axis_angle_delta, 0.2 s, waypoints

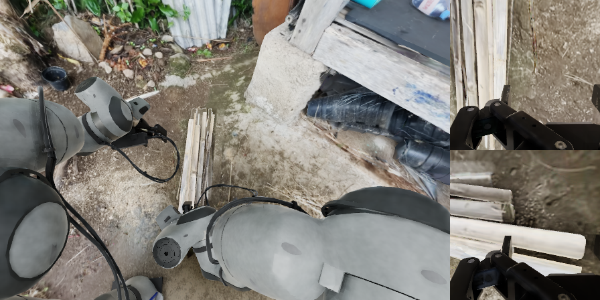R 253 127 23, 34 -4 -94, -94 7 -35, 88. L 552 259 127, 0 -28 -96, 0 96 -28, 87. Camera 130 26 838, 47 -7 -88, -7 -100 4

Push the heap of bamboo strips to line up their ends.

right position: 1.7 0.0 -0.1; rotation: 0.76 0.12 0.64 0.2
left position: 0.0 0.0 0.0
